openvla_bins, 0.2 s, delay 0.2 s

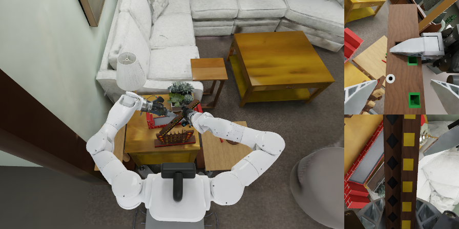R 88 -23 1203, -28 -22 94, -62 -70 -35, 22. L 10 0 1171, 90 26 34, 28 22 -93, 77. Camera 1389, -1 -50 -87

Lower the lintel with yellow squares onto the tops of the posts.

128 128 128 128 128 128 0 128 128 128 128 128 128 181
